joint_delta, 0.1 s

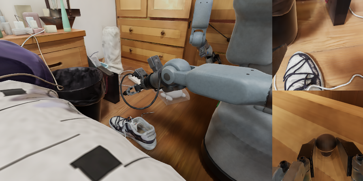R joints 37 65 -150 103 48 -27 -41, 132 -460 210, -55 -46 -69, 79 -1 -62, 29. L joints 93 -70 -26 -116 -17 28 -4, 415 216 222, 80 -11 -59, -14 -99 0, 101. Camera 8 694 580, 54 -69 -49, -79 -62 0

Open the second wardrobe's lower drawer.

R494522539515528475498471
